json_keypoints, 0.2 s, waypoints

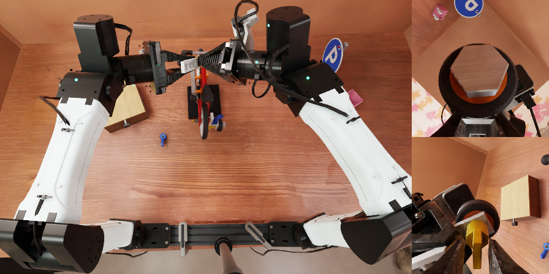R 382 31 350, 33 88 -33, 24 -42 -88, 22. L 375 64 357, 29 -92 -25, 71 3 71, 21. Camera 60 23 786, 32 2 -95, -1 -100 -2
{"right": {"points": [341.5, -74.5, 389.3, 376.7, 40.1, 368.1, 386.6, 22.8, 331.5]}, "left": {"points": [339.4, 174.5, 387.1, 389.2, 64.6, 371.2, 360.0, 63.4, 341.9]}}

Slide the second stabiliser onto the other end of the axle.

{"right": {"points": [336.7, -97.5, 394.0, 372.2, 17.0, 372.8, 382.1, -0.5, 336.0]}, "left": {"points": [338.9, 175.4, 388.6, 381.4, 64.9, 366.3, 366.2, 64.3, 350.9]}}
